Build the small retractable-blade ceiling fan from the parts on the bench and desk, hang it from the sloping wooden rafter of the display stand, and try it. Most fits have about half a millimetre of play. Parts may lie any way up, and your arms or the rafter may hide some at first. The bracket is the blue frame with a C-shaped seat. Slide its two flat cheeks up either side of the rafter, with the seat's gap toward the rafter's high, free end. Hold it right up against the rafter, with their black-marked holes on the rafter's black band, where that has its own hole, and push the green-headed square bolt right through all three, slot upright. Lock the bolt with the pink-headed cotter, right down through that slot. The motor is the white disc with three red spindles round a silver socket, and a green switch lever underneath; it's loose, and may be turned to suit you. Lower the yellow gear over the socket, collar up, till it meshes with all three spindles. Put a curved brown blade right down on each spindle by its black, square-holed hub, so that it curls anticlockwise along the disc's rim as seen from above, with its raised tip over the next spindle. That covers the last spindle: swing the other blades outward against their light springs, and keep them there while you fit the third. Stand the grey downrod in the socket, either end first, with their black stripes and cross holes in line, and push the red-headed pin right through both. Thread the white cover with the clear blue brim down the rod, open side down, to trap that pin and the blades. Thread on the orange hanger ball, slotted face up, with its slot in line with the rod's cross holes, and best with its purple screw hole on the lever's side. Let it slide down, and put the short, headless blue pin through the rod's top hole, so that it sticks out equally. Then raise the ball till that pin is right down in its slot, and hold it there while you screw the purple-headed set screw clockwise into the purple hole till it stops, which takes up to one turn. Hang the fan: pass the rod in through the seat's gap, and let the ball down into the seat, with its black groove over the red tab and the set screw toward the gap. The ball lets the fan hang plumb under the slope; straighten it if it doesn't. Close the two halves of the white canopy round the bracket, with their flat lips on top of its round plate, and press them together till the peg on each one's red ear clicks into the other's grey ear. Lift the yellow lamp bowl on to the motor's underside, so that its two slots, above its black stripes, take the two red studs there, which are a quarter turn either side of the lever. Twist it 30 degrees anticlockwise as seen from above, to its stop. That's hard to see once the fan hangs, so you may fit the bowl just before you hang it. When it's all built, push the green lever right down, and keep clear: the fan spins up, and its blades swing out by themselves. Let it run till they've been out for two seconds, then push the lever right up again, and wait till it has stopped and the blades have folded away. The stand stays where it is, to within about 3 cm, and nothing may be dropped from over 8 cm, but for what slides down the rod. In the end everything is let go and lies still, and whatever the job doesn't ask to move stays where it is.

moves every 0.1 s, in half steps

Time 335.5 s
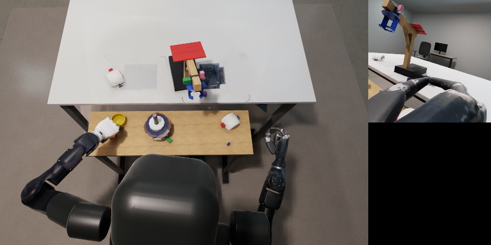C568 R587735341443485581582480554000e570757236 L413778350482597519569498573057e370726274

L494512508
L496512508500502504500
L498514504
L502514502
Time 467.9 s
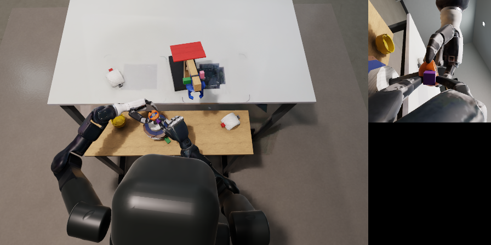C568 R472748354417505556515406530015e543756279 L467746360580552470537498593046e389729300

R496502498487500517490
R494502498494500506490
R496500498
hold
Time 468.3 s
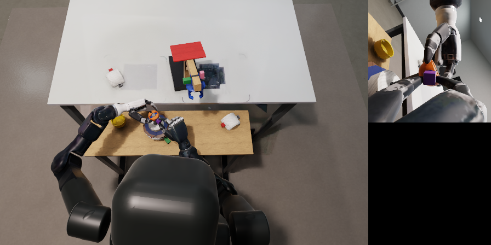C568 R472748354417503556520408534015e541757277 L466747360580552470537498593046e389730300

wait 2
R496500498
hold
R498500502498500502490
R502500506496502504490
R500498504494500506490
R500496502494498508490
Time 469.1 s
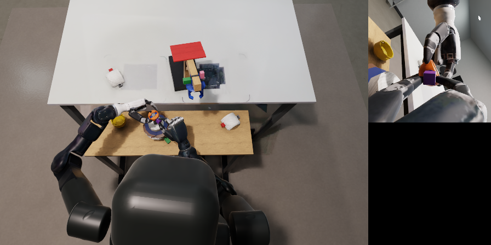C568 R472748354417502556522410537015e540757277 L466747360580552470536498593046e389730300

R498498500492498508490
R498500500492498508490e506496508
R498500500492496508490e509496510
R500498502496496504490
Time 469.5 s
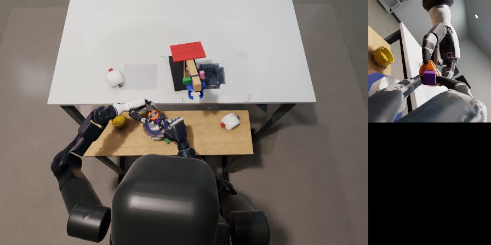C568 R472748354416500555527414542015e540757277 L466747360580552470536498593046e389730300

R502498504494498506490
R500498502492498506490
R500498502492498506490
R500500500492496508490e504498508
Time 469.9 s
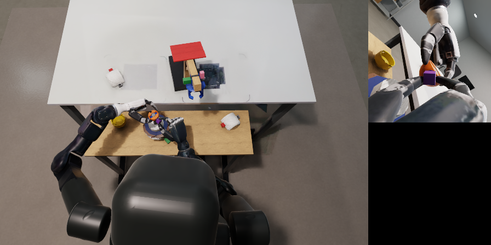C568 R472748354415499553531418547015e540757277 L466747360580552470536498593046e389730300

R500500502492502508490e500498502
R500498502496508506490
R502498502496512506490
R500498500494510508490
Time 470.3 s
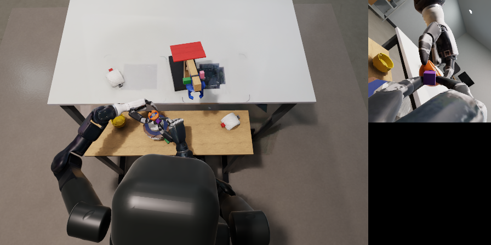C568 R472748354418497557536421549015e539758276 L466747360580552470536498593046e389730300

R500498500494510508490
R500500498494510506490
R500502500492504506490
R502502500492496508490
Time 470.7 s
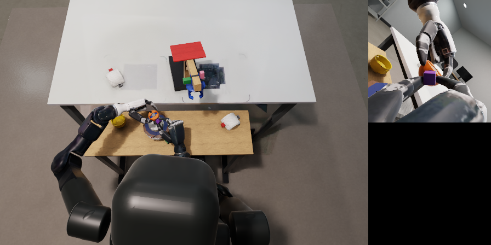C568 R472748354420496560542425551015e536758273 L466747360580552470536498593046e389730300

R500500502494492506490
R498498502494492506490
hold
hold
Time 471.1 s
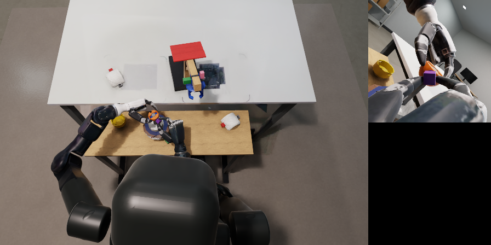C568 R472748354418494557543428555015e536758273 L466747360580552470536498593046e389730300

hold
hold
R500498500496500504490
R500498502492502508490
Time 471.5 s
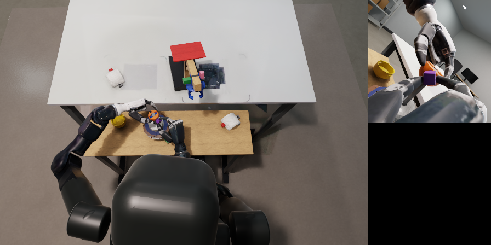C568 R472748354418494557544430556015e536758273 L466747360580552470536498593046e389730300

R498502498489502513490
R496502496487500515490
R496502496487500515490
R496502496489500513490e498500496
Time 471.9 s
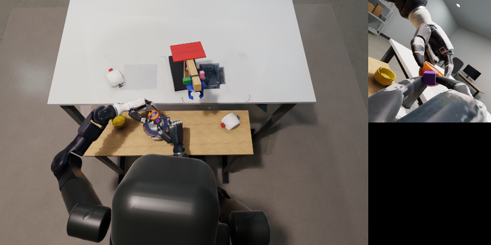C568 R472748354419491558551440562015e534759271 L466747360580552470536498593046e389729300

R496502496492500506490e502500502
hold
hold
hold
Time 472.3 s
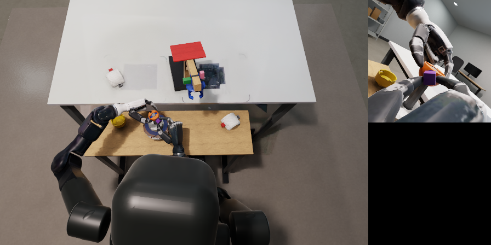C568 R472748354419491558552442563015e534759271 L466747360580552470536498593046e389729300

hold
R498500500491500511490
R498502498481500523490
R496502496476500529490
R496502496474500529490
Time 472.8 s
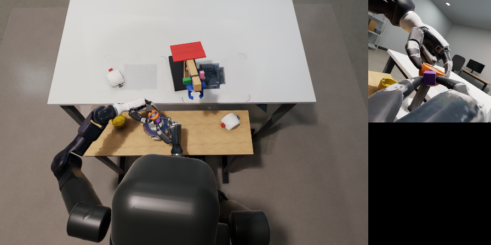C568 R472748354421486559559458569015e532759268 L466747360580552470536498593046e389729300

R496502496474502529490
R496502496474502529490e485502483
R502502492483502517490e502502492
R510502491494502504490
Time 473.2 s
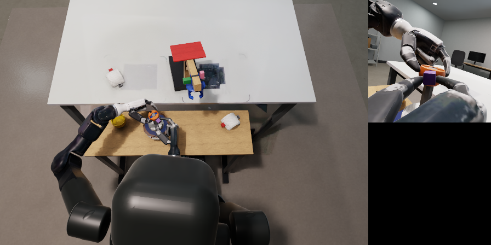C568 R472748354424483562565478573015e530760265 L467747360580552470537498593046e389730300

R510504493
R510502493
R510502491 L496500504
R508502492 L496500504
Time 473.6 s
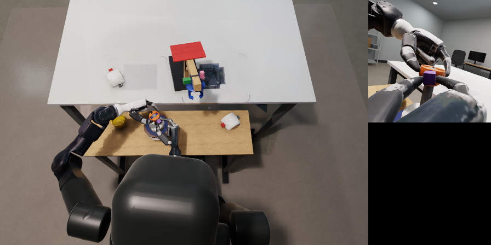C568 R472748353424483562565478573015e531760265 L467746359580551469538498593046e389730300

R506504496 L496502506
R506504498 L494502506
R506502498 L494500506
R506502498 L496500506
R504502498 L496500506
R504502498 L496500506
R504502498 L496500506
L498500504
L498498504
L498498504
L498498504
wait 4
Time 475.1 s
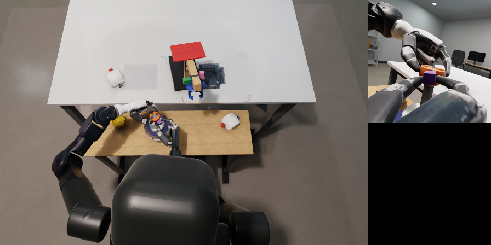C568 R473748352424483563565479573016e531760264 L468747359580552468538498592046e389730300

R498498502506500494490
R496496504511500487490
R494496506515498483490 L504502494
R494496508515498481490 L504504492
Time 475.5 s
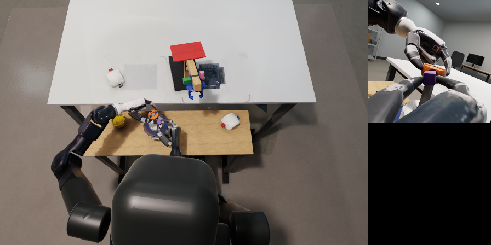C568 R473748352423484562563469571016e532760265 L466746361580552471536498593046e389729300

R496496508521498477490 L506502492
R498496508525500473490 L506502492
R501496510526500471490 L506502494
R503496510526500471490 L504502494
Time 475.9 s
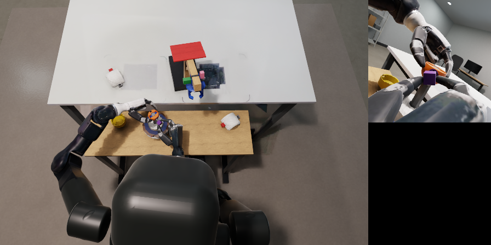C568 R473749352421488560556447564016e536759270 L466747361580552471536498593046e389729300

R503496512526500469490 L504502494
R503494512526500469490 L504502494
R503494512526500469490 L504502496
R503494512526500469490 L502500496
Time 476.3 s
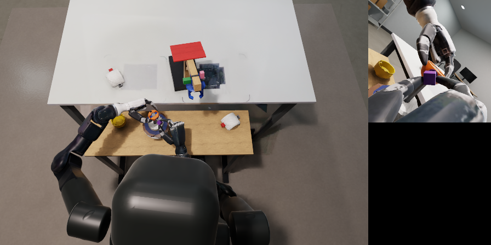C568 R473749352418494558543427553016e540758275 L466747361580552470536498593046e389729300

R503494512526502469490e515492523
R503496512526502469490e513492521
R503496512524502471490
R503494512524500471490
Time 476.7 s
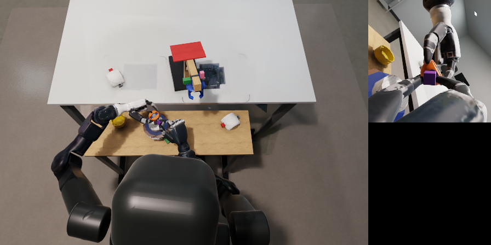C568 R473749353418501557526412540016e544757278 L467747360580552469537498593046e389730300

R503494510526500471490
R505494510528502470490
R503492510528502470490
R503492510526500471490e517490517
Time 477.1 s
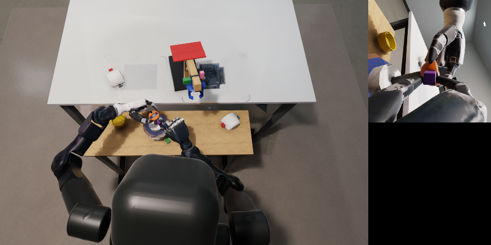C568 R473748353419507558507403523016e548754283 L467747360580552469537498593046e389730300

R503492510526500469490e517490515
R505492512524502471490
R505492510526502471490
R505492510526500471490
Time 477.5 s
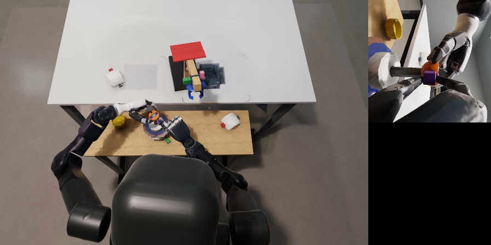C568 R473748353420514559487401506016e552753286 L467747360580552469537498593046e389730300

R503492510526500471490
R500492508528500470490
R502492508528500470490
R502492508526500471490e521484519
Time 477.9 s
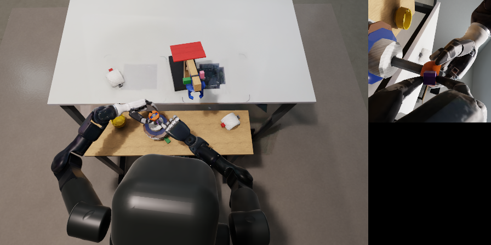C568 R473748353423519561468406488016e556750290 L467747360580552469537498593046e389730300

R503492510526502471490e521484517
R502490508527502473490
R502490508529500472490
R502490508528500470490
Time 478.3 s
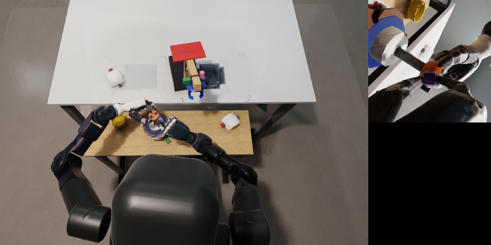C568 R472748353427523565450418473016e561747293 L467747360580552469537498593046e389730300

R502490508528500470490
R504490508527500473490
R504490508527500473490
R502488508528502470490
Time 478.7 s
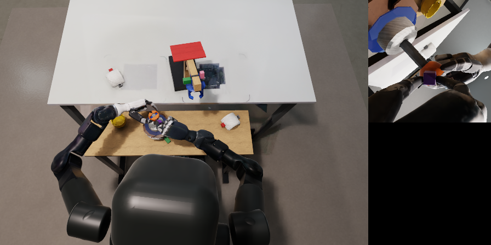C568 R472748353432525569435435460016e565742296 L467747360580552469537498593046e389730300

R502490508528500470490e517480517
R502490508529500472490e515480517
R502490508527500473490
R500488506527500473490
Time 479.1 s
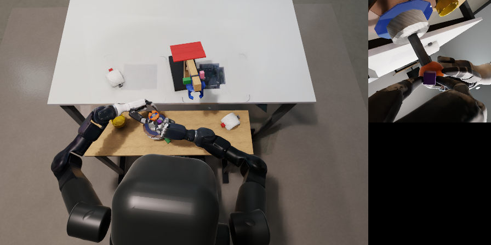C568 R472748353437526573425457450016e568739299 L467747360580552469537498593046e389730300

R500488506517500483490
R502490506508500496490
R502490506
R500490506
R500490506
R498490506
R498492506
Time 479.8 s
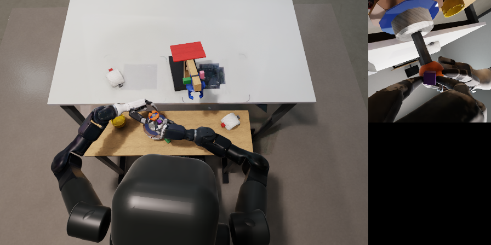C568 R472748353438526574423464448016e569737301 L467747360580552469537498593046e389730300

R500492504
R500494504
hold
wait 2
R498500504496500504490
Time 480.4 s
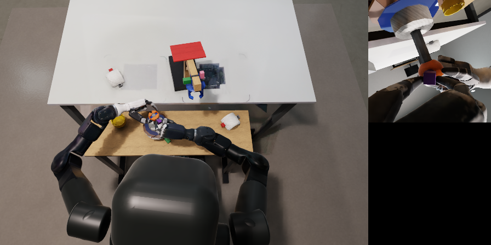C568 R472747353438525574423464448016e569737301 L467747360580552469537498593046e389730300

R494498506492500508490
R494500506490500509490
R496500502490498509490
R498500500491498511490
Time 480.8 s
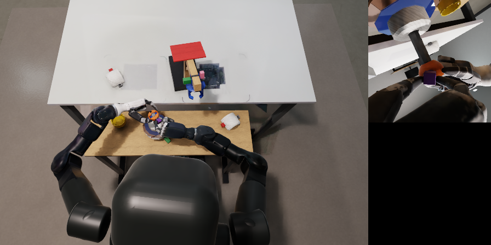C568 R472747354436526572425457449016e568737301 L466747360580552470536498593046e389729300

R498500500493498510490 L504500498
R498500502493498510490 L504500498
R498500502491498511490
R498500500490500509490
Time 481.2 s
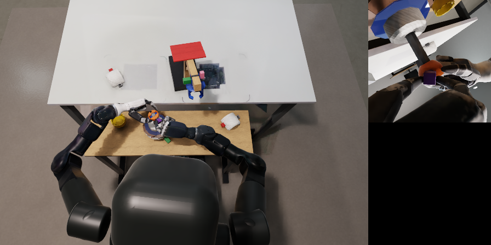C568 R472747354433525570429451450016e566738300 L466747361580552470536498593046e389729300

R498500500490500509490
R498500500491498511490
R498500502491498511490
R498500502490502509490
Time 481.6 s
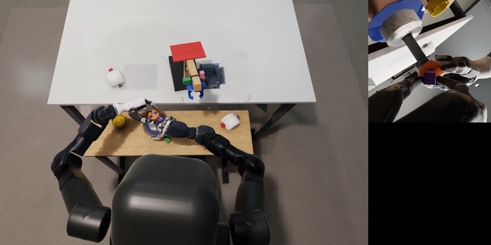C568 R472747354431525568433444452016e565740300 L466747361580552470536498593046e389729300

R496498500492508508490
R496498500492510506490
R496500500492510508490
R498500500492510508490e487524477
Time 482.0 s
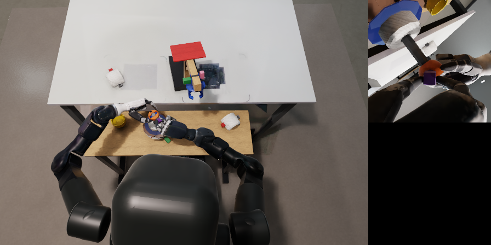C568 R472747354434525570432440457016e565742297 L466747361580552470536498593046e389729300

R498500500492510508490
R496500500490504509490
R496500502490498509490
R496496502493494510490
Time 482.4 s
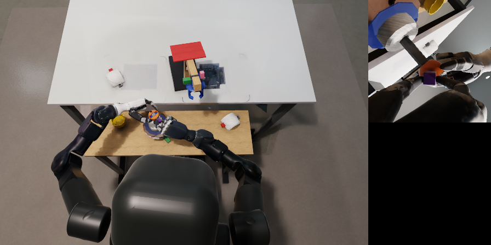C568 R472747354433525570435434461016e563744295 L467747361580552470536498593046e389729300

R496496502495494510490
R496496502496496506490
R496496502
R496494502
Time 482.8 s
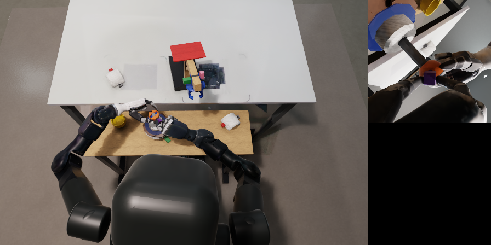C568 R472748354431524569438432461016e563744295 L467747361580552470536498593046e389729300

R496494502
R496494502
R496494502
R496496502
R496494502
R496494502
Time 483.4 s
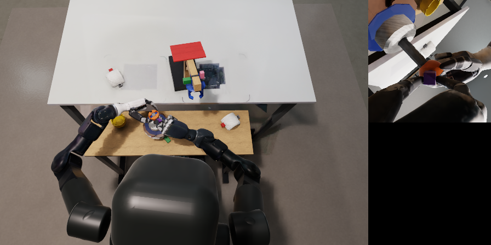C568 R472748354431524568438432461016e562744295 L467747361580552470536498593046e389729300

R496494502
R496496502
R496498502
R496496500
R496496500
R498496502
R498500500494500504490
R498502498489500511490
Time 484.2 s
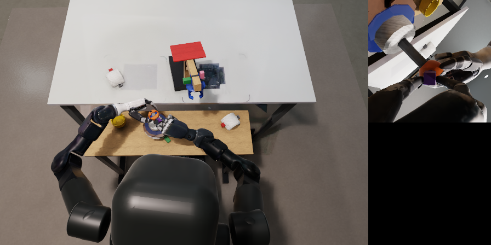C568 R472747354430524567439430463016e562745295 L466746361580552470536497593046e389729300

R498502498489500513490
R498502498489500513490
R498502498489500513490
R500502498489502515490
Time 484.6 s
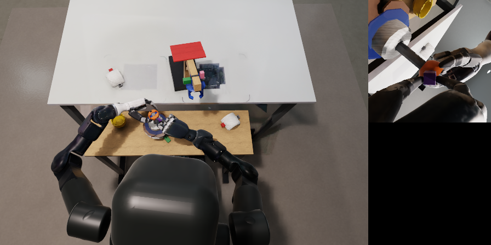C568 R472747354428523566446422468016e560746294 L466746361580552470536497593046e389729300

R498502498492502508490
hold
hold
hold
R500502498489500513490
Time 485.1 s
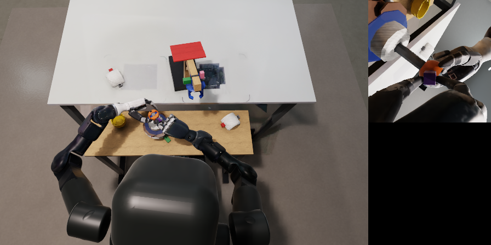C568 R472747354428523565448419471016e559747293 L466746361580552470536497593046e389729300

R500502498477500525490
R498502498474500529490
R498504498474500529490
R498504498476502529490
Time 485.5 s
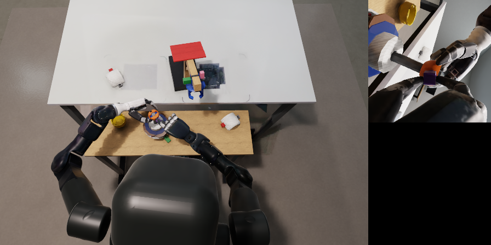C568 R472747354424519562465407486016e555750290 L466746361580552470536497593046e389729300

R498504498476502529490
R502506494483500517490
R506504492492500506490
R509506489
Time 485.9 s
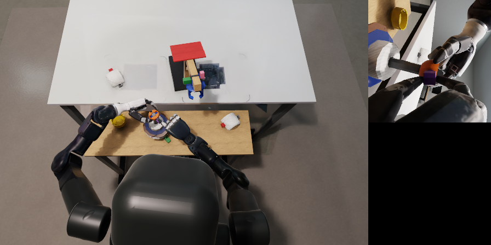C568 R473747354422517561475403494016e552752287 L467746360580552470537497593046e389730300

R511506489
R508506492 L496502502
R506504494 L494502504
R504504496 L494502504
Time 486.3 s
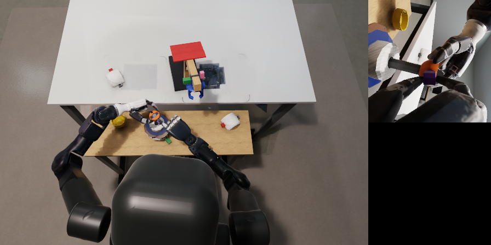C568 R473747353422517561475403495016e553752286 L468746360580551469538498593046e389730300

R504504496 L494502504
R504504496 L494502504
R504504498 L494502504
R502502498 L494500504
L496500504
L496500504
L496500504
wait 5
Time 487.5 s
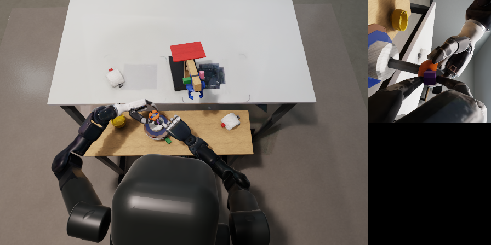C568 R473747353422517560475403495016e553752286 L467747360580552469537498593046e389730300

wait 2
R496502504492500508490
R492502506485500517490
R490502509487502515490
R492502504485502517490
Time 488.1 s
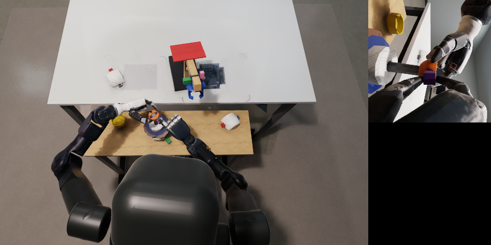C568 R472747354421514559484401503016e550753285 L467747360580552470537498593046e389730300

R494502502479502523490 L504500498
R496502500475502527490 L504500498
R496502500475502527490 L504500498
R496502500477502525490 L504500496
